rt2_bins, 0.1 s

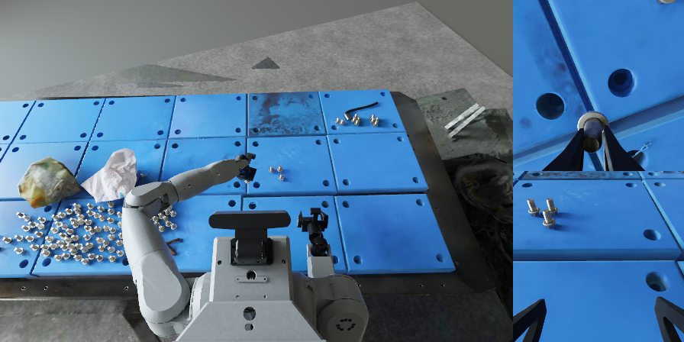R 442 -254 159, 92 0 -40, 0 -100 0, 89. L 646 47 154, 24 -10 -97, -35 -94 0, 15. Camera -90 -26 1371, 54 2 -84, 0 -100 -2

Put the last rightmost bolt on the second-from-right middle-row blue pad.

0 128 128 128 128 128 128 3 135 112 121 128 128 126 234
